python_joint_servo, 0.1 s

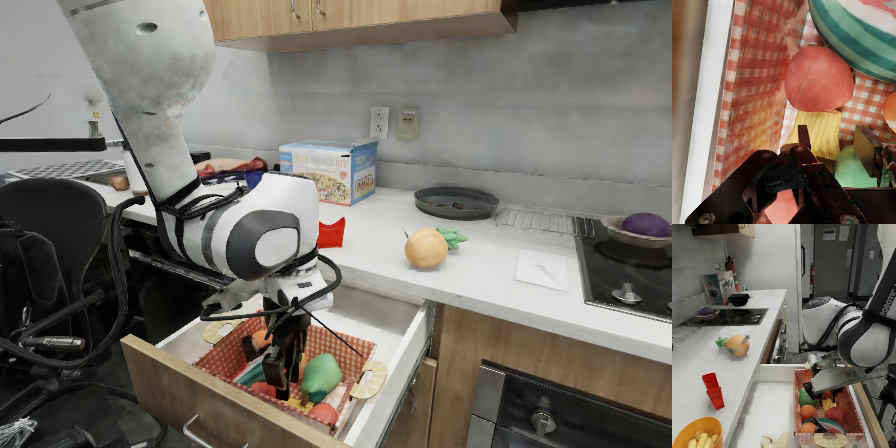R joints 5 17 1 -145 -7 155 70, 419 39 96, -12 -5 -99, 84 53 -13, 40. Camera 173 -346 551, 64 68 -36, 73 -69 -1
arm.servo_j([0.079, 0.298, 0.016, -2.538, -0.115, 2.709, 1.215])
arm.gripper.move(0.040)

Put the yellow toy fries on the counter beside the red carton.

arm.servo_j([0.086, 0.307, 0.012, -2.528, -0.111, 2.698, 1.240])
arm.gripper.move(0.048)
